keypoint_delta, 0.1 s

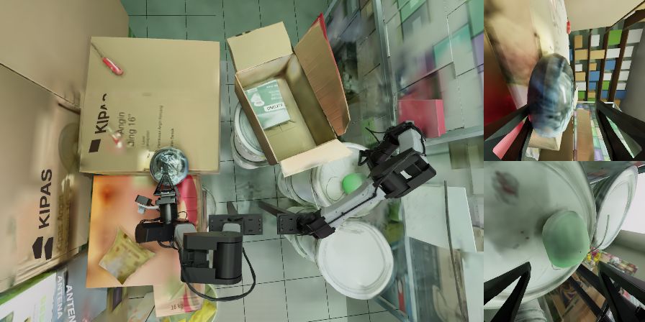R 623 885 64, -6 82 -57, -7 -57 -82, 98. L -190 764 26, -10 14 99, 6 -99 15, 85. Camera 1840, 9 99 12, 100 -9 0

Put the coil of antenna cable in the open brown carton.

R500500500 L504507511489511501510501499
